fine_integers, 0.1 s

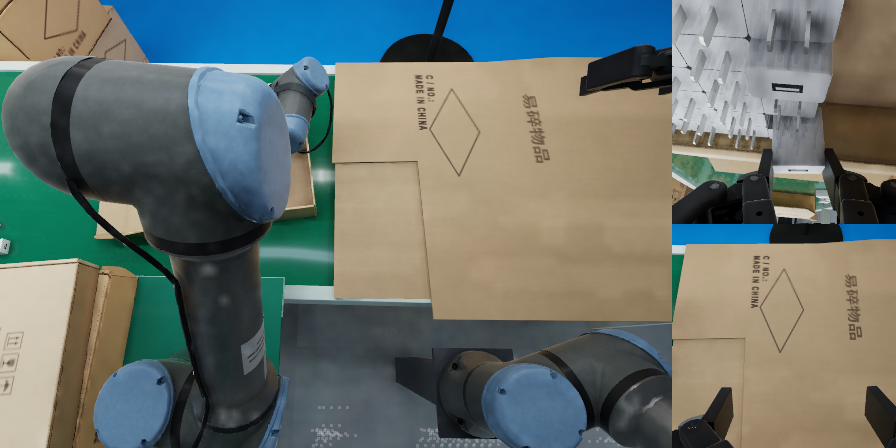R 374 -337 435, 48 0 -88, 2 -100 1, 87. L 571 276 17, -4 74 -67, -98 -14 -10, 35. Camera 80 -3 768, 33 1 -94, 1 -100 0
37402,-33738,43503,30407,280,7791,8748,57117,27599,1730,-18726,15486,7244,3541

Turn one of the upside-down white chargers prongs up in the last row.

37402,-33739,43505,30407,279,7791,8750,56934,27505,3865,-18780,15525,7183,13
